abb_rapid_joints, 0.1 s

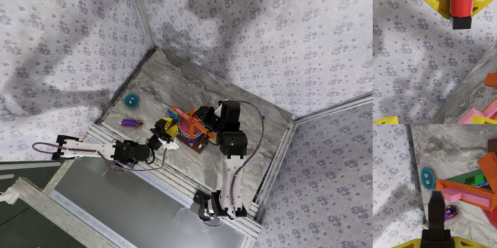R joints 29 110 131 -69 -33 56, 359 3 340, 22 74 -63, -15 -62 -77, 15. L joints -65 62 51 1 -53 45, 261 79 333, 98 -17 -10, -18 -59 -78, 42. Camera 168 -44 942, 20 11 -97, 50 -87 0
T_ROB_R: MoveAbsJ [29.1,110.4,131.1,-69.4,-32.7,55.8], vmax, fine, tool0;
T_ROB_R: g_MoveTo 15.5;
T_ROB_L: MoveAbsJ [-65.3,61.7,51.3,1.2,-53.0,44.9], vmax, fine, tool0;
T_ROB_L: g_MoveTo 41.8;

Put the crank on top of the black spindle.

T_ROB_R: MoveAbsJ [29.5,110.7,133.1,-66.6,-35.1,57.8], vmax, fine, tool0;
T_ROB_R: g_MoveTo 0.0;
T_ROB_L: MoveAbsJ [-65.7,62.7,49.0,13.6,-50.6,53.5], vmax, fine, tool0;
T_ROB_L: g_MoveTo 41.1;
